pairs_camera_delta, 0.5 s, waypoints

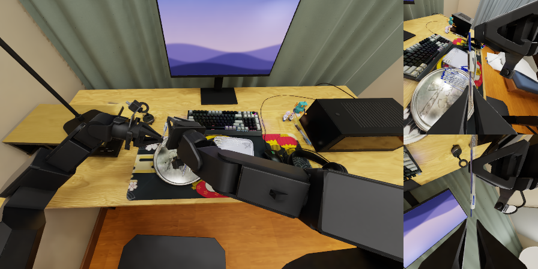R -86 -42 425, -56 -58 59, -74 4 -67, 17. L -140 15 478, 93 25 29, 12 53 -84, 7. Base. Camera 594, 0 -58 -81

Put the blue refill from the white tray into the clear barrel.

R: position x=-9 y=-8 z=+9 rotation rx=+0.3 ry=+0.2 rz=-0.3 grip=+1 | L: grip=-7 | base forward=+0 left=+0 turn_left=+0.0
